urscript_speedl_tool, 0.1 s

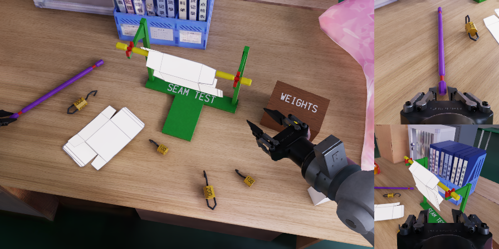R 150 810 356, -46 50 73, 82 -7 57, 43. L -524 1149 507, 55 72 43, 61 0 -79, 22. Camera 1163, 0 92 39, 100 0 0

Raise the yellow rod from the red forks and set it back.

speedl(in_tool([0.032, 0.013, 0.065, 0.03, 0.07, -0.41]), a=5) # right
rq_move(144) # right
speedl(in_tool([0.000, 0.000, 0.000, 0.00, 0.00, 0.00]), a=5) # left
rq_move(202) # left
